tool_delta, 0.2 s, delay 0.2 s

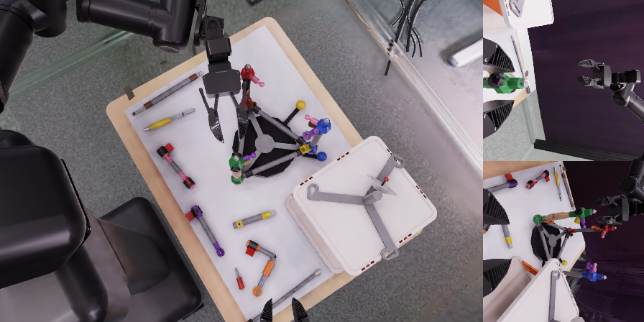R 80 830 -79, -3 46 89, 100 0 4, 39. L -23 837 268, 16 24 -96, -99 0 -17, 33. Camera 1102, 0 97 25, 100 0 0

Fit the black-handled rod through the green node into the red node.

R480485507488498507501 L496519479512498496501
